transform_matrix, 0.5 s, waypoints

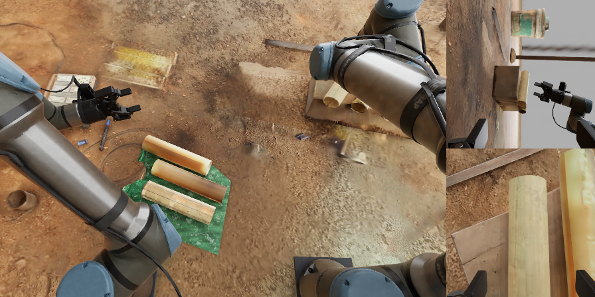R 645 -408 229, 33 -24 -91, -58 -82 1, 87. L 549 311 172, 34 -94 0, 0 0 100, 87. Camera 72 -4 825, 42 2 -91, 2 -100 -2
right matrix: 0.748 -0.578 0.327 0.645 -0.527 -0.816 -0.238 -0.408 0.404 0.006 -0.915 0.229; gripper: 0.087
left matrix: 0.939 -0.002 0.344 0.549 0.344 -0.005 -0.939 0.311 0.004 1.000 -0.004 0.172; gripper: 0.087

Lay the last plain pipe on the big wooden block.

right matrix: 0.743 -0.579 0.337 0.635 -0.527 -0.816 -0.238 -0.400 0.413 -0.001 -0.911 0.296
left matrix: 0.939 -0.002 0.343 0.549 0.343 -0.003 -0.939 0.311 0.003 1.000 -0.003 0.172
